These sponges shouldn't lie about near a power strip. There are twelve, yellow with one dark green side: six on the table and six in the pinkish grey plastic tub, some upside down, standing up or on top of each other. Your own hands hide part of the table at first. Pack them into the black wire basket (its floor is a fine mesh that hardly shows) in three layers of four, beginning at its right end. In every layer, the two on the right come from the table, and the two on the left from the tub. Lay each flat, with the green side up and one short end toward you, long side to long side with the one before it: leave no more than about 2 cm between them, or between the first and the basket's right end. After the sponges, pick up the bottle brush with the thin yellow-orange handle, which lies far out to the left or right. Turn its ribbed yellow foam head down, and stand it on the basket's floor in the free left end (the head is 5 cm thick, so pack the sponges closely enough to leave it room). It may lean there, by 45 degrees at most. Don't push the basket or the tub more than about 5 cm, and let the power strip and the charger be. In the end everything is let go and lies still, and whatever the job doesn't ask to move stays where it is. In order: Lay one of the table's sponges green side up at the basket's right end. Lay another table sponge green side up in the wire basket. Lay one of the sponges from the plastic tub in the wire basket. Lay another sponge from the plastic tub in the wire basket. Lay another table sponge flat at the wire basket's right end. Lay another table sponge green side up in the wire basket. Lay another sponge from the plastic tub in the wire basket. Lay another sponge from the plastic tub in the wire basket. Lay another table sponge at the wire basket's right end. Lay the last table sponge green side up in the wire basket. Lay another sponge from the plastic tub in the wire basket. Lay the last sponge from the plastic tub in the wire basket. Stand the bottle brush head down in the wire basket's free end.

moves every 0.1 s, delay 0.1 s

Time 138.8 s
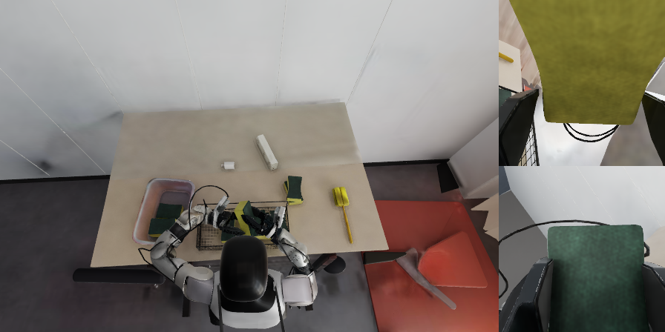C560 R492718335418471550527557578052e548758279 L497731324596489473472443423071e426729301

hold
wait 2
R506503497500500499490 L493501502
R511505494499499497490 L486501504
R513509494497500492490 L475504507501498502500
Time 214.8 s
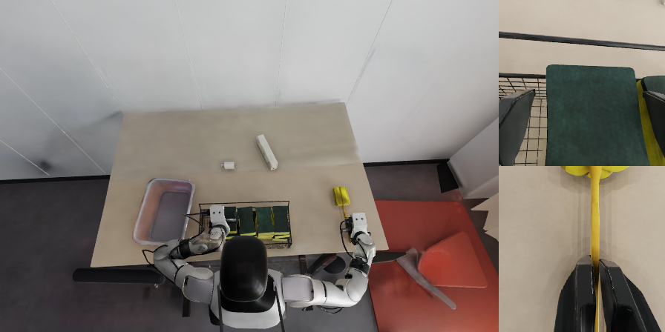C560 R598777343492572569599501511006e575733274 L474753346510558581599485499077e426732299

R496466507510494497495 L494468503513501498500
R491465511512490494495 L487468511515500499500
R487467513513487493495 L482470519517500498500
R489475511510490494495 L483479518513499499500e487482485
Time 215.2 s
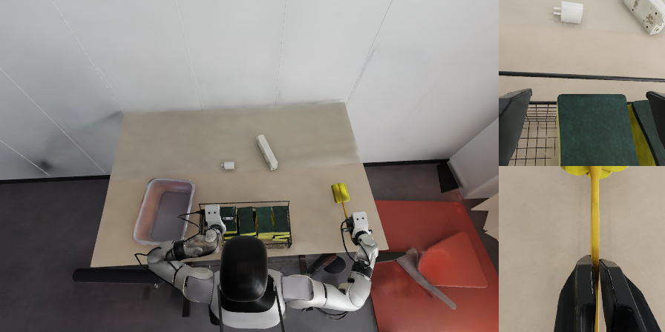C560 R596770344489565575598496518006e576731271 L471744348511547588599485496080e423728297

R490478510509490493495 L479482520512499500500e488481484
R489479509509490493495 L475484523511498500500
R488480508509489492495 L470485524510497500500
R486480508509489492495 L469483524510498500500
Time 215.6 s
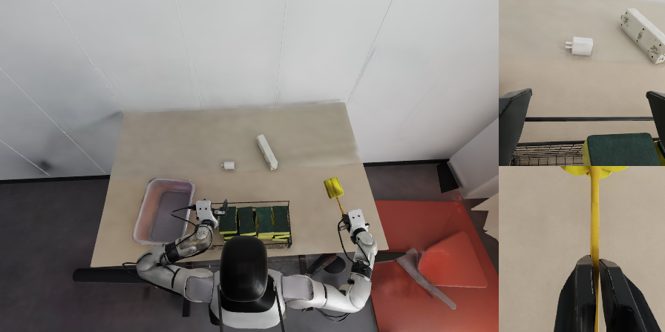C560 R591764348483558579595487530005e576731270 L463739355510535593599486495080e419722290

R485481508509488492495 L465484524509498501500
R485481508509489492495 L465484523509497501500
R484481508509489492495 L464485522509497501500
R481480508510488492495 L462486521508496502500
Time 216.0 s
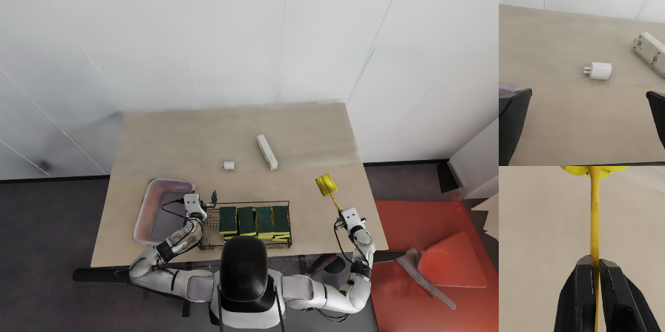C560 R586759350477552582588476540005e576731270 L453736362509527596599487495080e417716285

R483482507509489492495 L463487519507496502500
R479481507510487491495 L466493524503496502500
R476480508511486490495 L467499528498496503500
R480484506509489493495 L474503522497496503500
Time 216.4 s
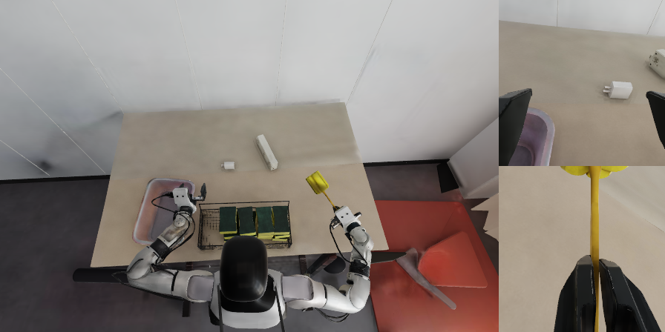C560 R578753353469546583577461550005e576731270 L441733371506521598599489497080e417715285

R479483506510488492495 L479505518491497502500e503508512
R475481506511486491495 L483501518489498500500e505506516
R469479506513484489495 L487496514492499499500
R467479505513483489495 L489498505496498500500
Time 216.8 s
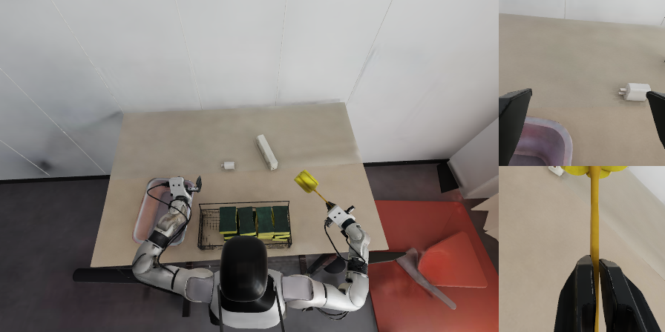C560 R571748355461540583566449556005e576731272 L437734376504530595600491498080e418717290

R467479505514483488495 L493499501
R467479504514484488495 L496495501
R466480502513484488495 L496495501
R466480502514484488495 L497494501
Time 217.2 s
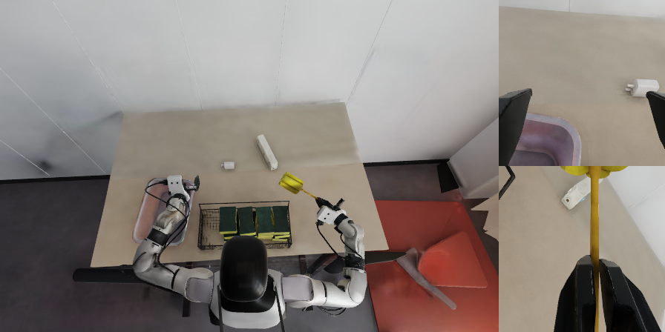C560 R558741356448533579543431558005e576731275 L435735377504533594600492499080e418718291

R466480502514485488495 L497496501
R466481501514485488495 L498497501e501506501
R465482499514485487495 L498498501e501507501
R465481499514485487495
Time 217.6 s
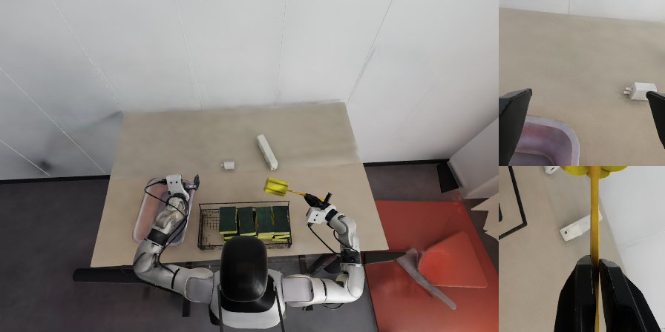C560 R548735357440529574524418552005e575731278 L435734377504533594600490499080e418718291

R465483498514485487495
R465483497514486488495
R465485496514486488495
R465485496515486488495
